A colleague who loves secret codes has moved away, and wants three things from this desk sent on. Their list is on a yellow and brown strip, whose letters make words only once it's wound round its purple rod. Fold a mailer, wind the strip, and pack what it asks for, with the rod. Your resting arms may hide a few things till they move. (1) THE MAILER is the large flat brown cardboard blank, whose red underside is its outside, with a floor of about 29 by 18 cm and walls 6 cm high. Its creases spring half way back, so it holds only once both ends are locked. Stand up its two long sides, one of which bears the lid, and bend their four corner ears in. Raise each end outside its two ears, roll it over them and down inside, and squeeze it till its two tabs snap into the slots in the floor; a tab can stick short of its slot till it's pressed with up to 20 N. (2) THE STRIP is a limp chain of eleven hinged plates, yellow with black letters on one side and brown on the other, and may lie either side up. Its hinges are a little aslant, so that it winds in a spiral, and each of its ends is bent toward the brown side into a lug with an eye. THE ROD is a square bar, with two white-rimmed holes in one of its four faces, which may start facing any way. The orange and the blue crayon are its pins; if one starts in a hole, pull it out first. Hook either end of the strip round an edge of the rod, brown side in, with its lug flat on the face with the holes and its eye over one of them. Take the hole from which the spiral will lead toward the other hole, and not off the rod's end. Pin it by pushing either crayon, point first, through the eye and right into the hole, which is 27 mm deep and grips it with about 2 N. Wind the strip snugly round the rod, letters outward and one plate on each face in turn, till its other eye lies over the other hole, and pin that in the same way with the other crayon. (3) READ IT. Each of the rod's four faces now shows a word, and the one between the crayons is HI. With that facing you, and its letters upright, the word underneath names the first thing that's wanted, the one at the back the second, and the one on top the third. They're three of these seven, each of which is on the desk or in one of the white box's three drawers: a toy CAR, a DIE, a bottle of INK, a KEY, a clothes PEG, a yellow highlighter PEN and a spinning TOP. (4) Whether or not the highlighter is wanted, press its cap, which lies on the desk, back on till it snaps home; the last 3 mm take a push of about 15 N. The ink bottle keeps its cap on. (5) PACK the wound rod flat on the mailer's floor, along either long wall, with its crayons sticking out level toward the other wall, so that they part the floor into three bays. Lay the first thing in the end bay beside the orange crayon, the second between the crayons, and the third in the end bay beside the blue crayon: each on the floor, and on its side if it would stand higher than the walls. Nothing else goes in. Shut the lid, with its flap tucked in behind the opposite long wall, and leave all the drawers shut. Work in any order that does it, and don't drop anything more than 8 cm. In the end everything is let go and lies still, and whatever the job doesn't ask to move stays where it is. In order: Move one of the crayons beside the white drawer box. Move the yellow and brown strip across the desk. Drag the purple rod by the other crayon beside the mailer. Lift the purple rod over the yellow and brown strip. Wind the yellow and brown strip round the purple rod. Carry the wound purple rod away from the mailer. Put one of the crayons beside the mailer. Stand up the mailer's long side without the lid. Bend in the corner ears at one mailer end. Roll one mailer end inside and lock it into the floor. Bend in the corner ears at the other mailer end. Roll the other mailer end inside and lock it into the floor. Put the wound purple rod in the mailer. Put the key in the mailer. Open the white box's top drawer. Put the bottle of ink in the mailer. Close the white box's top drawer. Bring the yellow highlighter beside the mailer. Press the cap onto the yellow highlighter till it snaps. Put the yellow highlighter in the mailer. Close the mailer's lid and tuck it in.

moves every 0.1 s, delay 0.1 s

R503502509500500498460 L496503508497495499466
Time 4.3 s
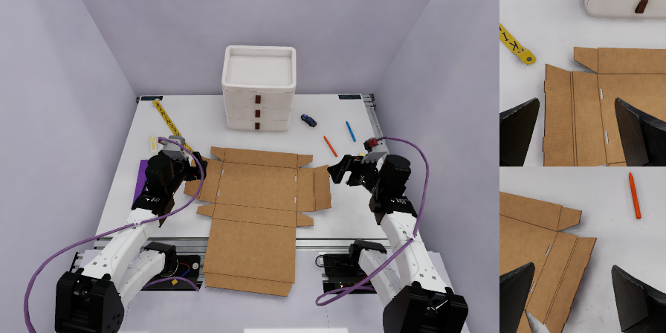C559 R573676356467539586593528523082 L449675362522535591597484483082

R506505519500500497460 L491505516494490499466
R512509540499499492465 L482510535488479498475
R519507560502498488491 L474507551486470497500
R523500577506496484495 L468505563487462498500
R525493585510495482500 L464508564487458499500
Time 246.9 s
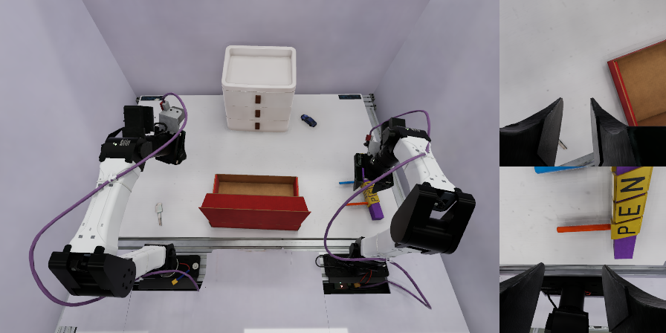C559 R597688340496600509599505487061 L443659358528574561592497462029

R548521524515487494500 L501482516510503500500
R528522521513486495500 L501483515509503500500
R515521517511486496500 L501484514508502499500
R509510517509491498500 L501485513507502499500
R507503516509494499500 L500488510506501499500
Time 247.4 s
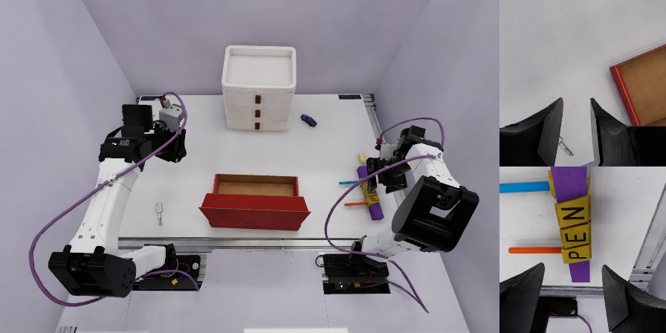C559 R610696342499599516600501497061 L443656360529571564591499459029

R506499514508497499500 L500494506
R505498512507498500500 L500500503
R504498509505499500500 L500503500
R504497509505499501500 L499503499
R503497508505499501500 L499504499
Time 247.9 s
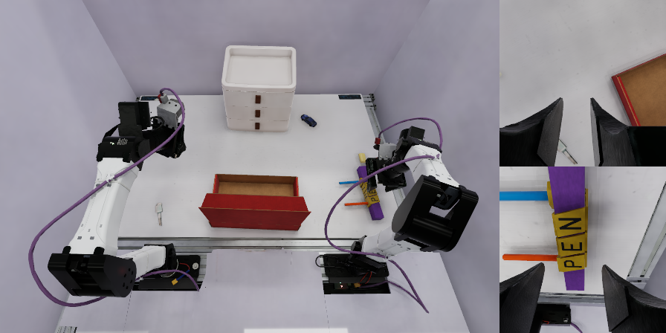C559 R611697345499598520600500501061 L443653362531567567591501458029

R503497506504500500500 L499504499
R502497505 L500503499
R500498503 L500504499
R500498501 L500503499
L500503499
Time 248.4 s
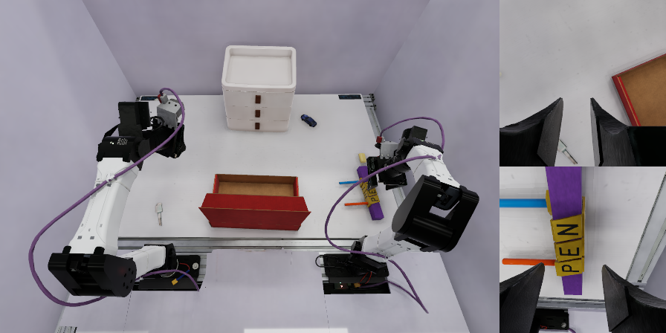C559 R612696346499597523600501501061 L443654363530567567591501458029

L500503499
L500502499
L500502499
L500502499
L500502499
L500502499
L500502499
L500502499
hold
L500502499
L500502499
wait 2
R498505500499499500500
R496510501499498500500
R495517501
R494522502499497500500
R494525501499497501500
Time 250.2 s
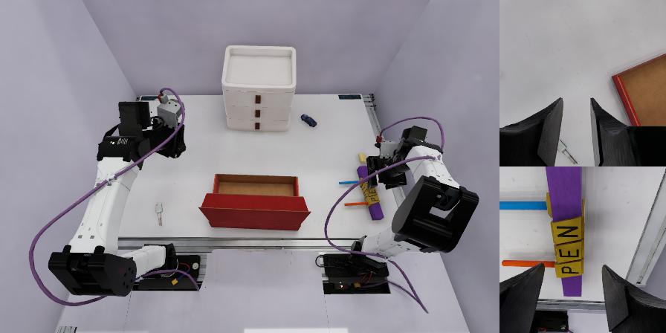C559 R611698347499597524600500502061 L443654363530568567591501458029

R496521501
R498520502
R497521501
R497522501498499501500
R496523500497499501500
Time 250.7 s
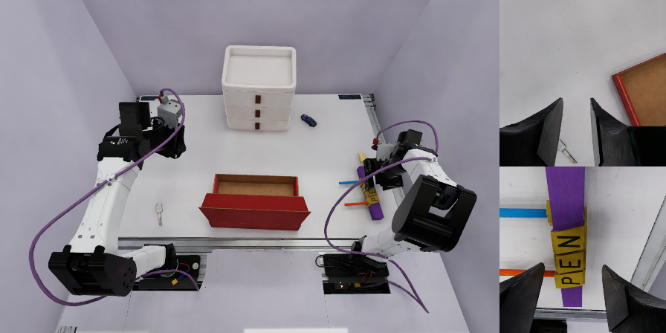C559 R611701347500597526600499503061 L443654362530568567591500458029

R496520500497498501500
R497519500497499501500
R497518499497499501500
R497517498497499501500
R496515497497499501500
